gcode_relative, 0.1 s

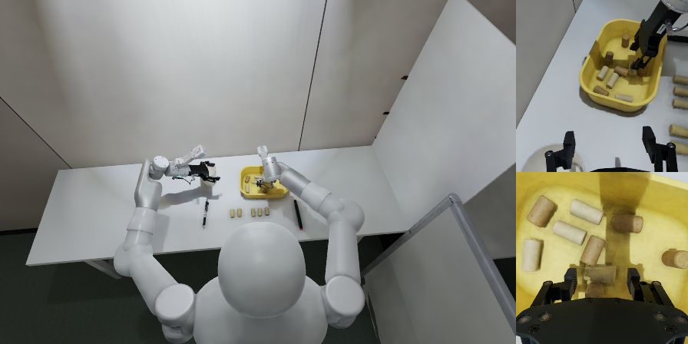R 589 -64 67, 31 5 -95, 21 -98 1, 50. L 593 169 187, 27 -77 -58, -95 -33 0, 71. Camera -112 7 1248, 55 -3 -84, -6 -100 -1

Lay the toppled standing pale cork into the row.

T1 G91 G1 X0.2 Y-0.2 Z1.9 A0.0 B-0.1 C0.0 S50.3
